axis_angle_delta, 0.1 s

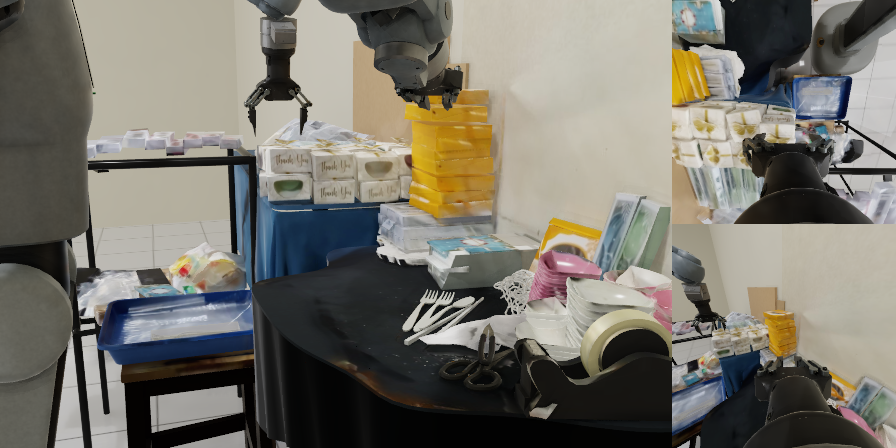R 610 -56 329, 58 72 -38, 78 -62 1, 25. L 489 417 247, 3 20 -98, -99 13 0, 99. Camera 118 -893 379, 35 91 -24, 93 -36 0

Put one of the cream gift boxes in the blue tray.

right position: 0.0 0.0 0.0; rotation: -0.90 -0.37 0.25 0.1; gripper: 2.6
left position: 0.7 0.0 0.1; rotation: 0.18 0.25 -0.95 1.0; gripper: 10.0
